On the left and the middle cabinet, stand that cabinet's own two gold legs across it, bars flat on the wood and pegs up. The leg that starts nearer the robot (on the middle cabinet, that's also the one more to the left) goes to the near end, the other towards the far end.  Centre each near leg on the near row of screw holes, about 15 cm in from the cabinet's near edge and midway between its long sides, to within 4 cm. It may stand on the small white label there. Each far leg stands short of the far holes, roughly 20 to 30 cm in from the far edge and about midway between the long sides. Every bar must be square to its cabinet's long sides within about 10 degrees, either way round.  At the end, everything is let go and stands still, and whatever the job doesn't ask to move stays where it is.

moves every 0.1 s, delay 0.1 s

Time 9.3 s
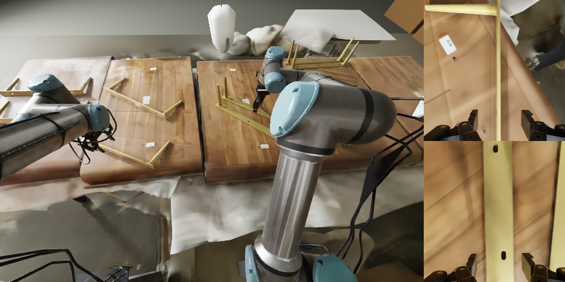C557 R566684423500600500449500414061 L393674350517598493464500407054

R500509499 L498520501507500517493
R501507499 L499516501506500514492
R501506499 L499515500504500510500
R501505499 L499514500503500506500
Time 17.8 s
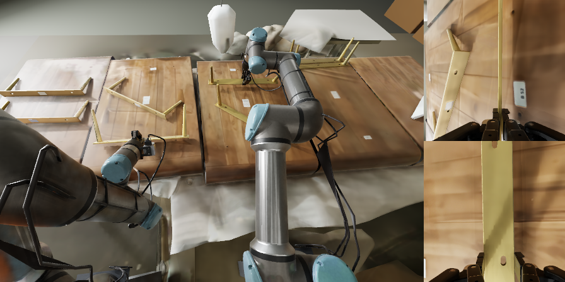C557 R551681475498597523508523403041 L424680364491564576508577437006

R497514507 L502510501
R497513505 L502509501
R498511503 L501507501
R498509502 L501505501
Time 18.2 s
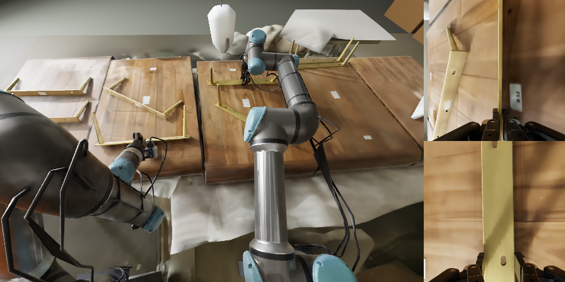C557 R551683477497597523509524403041 L424683365490562578508579439006

R499507501 L501503500
R499506500 L500503499
R499504500500500500514 L501504496499500501514
R499504500500500500506 L501504493499500501508
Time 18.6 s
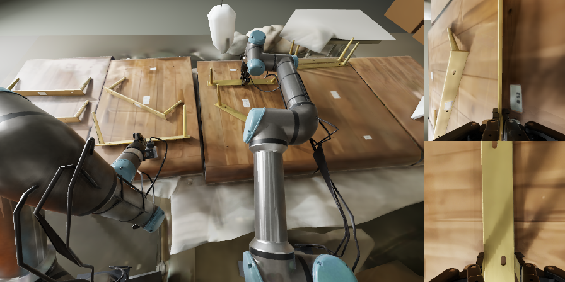C557 R550684477497597523510523403041 L424683365490561578509579439006

R499503500500500500514 L502504489491500500508
R499502500500500500514 L502504485483500498508
R500502499499500500512 L502503484477500497500
R500502499499500500514 L502504483472500496500
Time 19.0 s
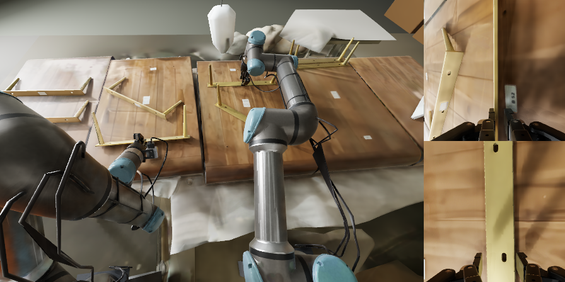C557 R550685478497597524510524403051 L425684363490566575509575435015

R500502499499500500512 L502505483469500495500
R500501499499500500510 L501505484468499495500
R500500500500500500509 L501503483471499496500
R500499500500500500508 L501501482475499496500
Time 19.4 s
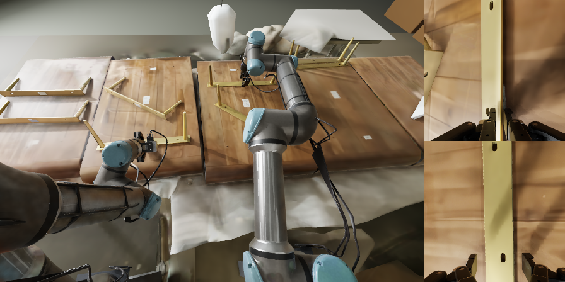C557 R550685477497597523510523403063 L425685360492582556511557418014

R500495499 L501496486483500497500
R500492499 L500492491489500498500
R501482490500502500500 L497483503493502498500
R501471481499505500500 L493474514495504498500
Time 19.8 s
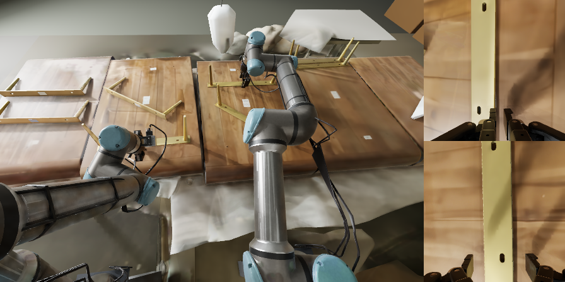C557 R550685477497597523510523403069 L426685356494591542512542410014

R502458465497512499500 L488463531493511496526
R503450451495519499500 L483455544490517493526
R503451448494522500500 L482455547489519493526
R503454448493522500500 L482458546489520492526
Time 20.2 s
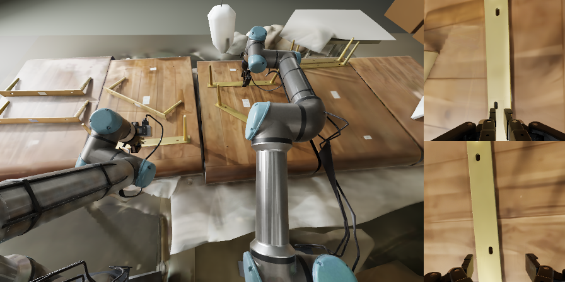C557 R550677470500598520501520402069 L424677363500593537507536407020

R503466462495517500500 L486470533492515494514
R502477474497511500500 L490481521494510496500
R501486486499506500500 L494490511497505498500
R501492493 L497496505498503499500
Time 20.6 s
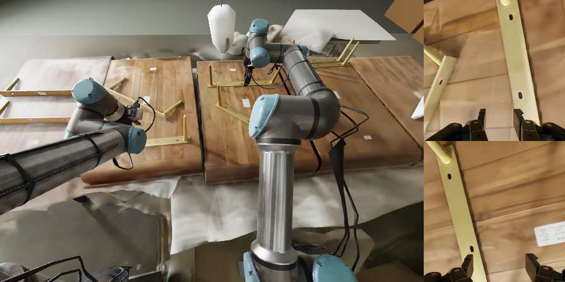C557 R551669460502599515486515402069 L420669372510595529496530405040

R500494497 L499499501
R500495499
R500496500
R500497500
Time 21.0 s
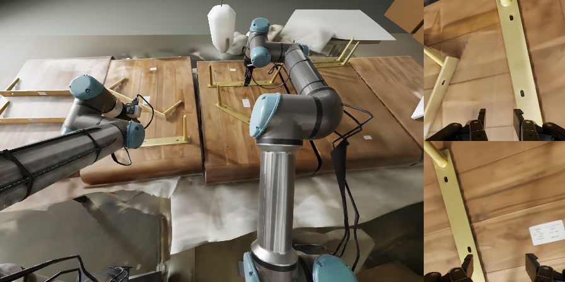C557 R551668459502599515485515402069 L420668373511595528494528404040

hold
hold
hold
hold
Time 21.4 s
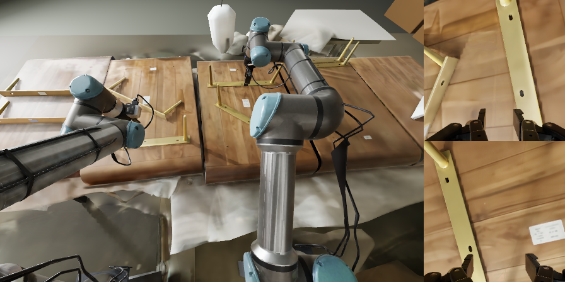C557 R551667459502599516485516402069 L420668372511596527494528404040

hold
L500500502
L500499509499501500500
L499498518498502501500
L498497530496504501500
L497496542495506501500
R500502500 L496496552493509501500
R500502500 L494496560492510500500
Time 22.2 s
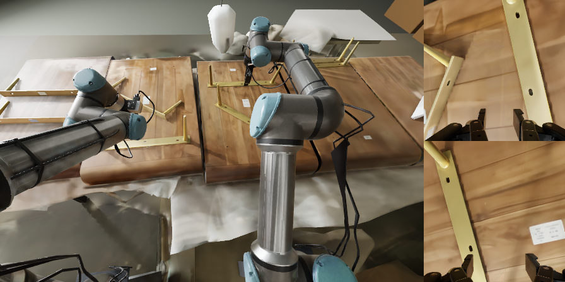C557 R551667459502599516485516402069 L419668379511596524491525404040

R500502500 L491497566491512500500
L488497570490513499500
L484498571489514499500
L480499570489514498500
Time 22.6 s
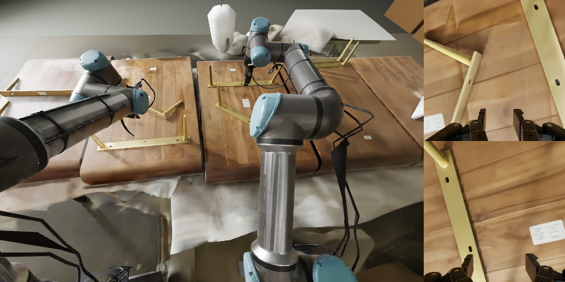C557 R551667459502599515485516402069 L418667394512598516482518403040

L477501566489514497500
L474502561489514496500
L472504555489514495500
L471505548490514495500
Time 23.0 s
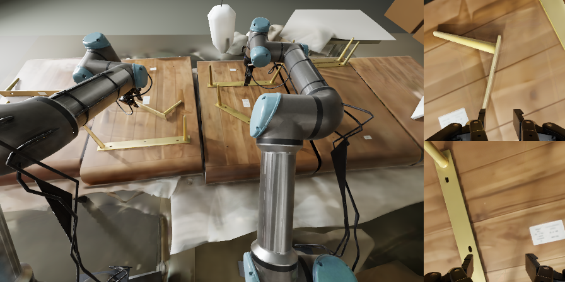C557 R551667459502599515485516402069 L413667410515599505471510405040

L471506541490513494500
L471506533491512494500
L472506526492511494500
L474506519493510494500
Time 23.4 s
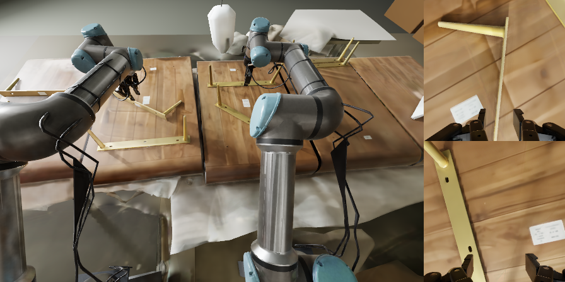C557 R551667459502599515485516402069 L406669421520598495460503408040

L477506514495508495500
L482505509496507496500
L487503506497505497500
L491502503498503498500
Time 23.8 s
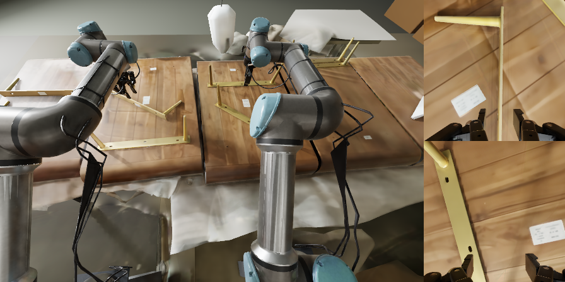C557 R551667459502599515485516402069 L401670425523597489454500411040

L495501502
L497500501
L498500500
hold
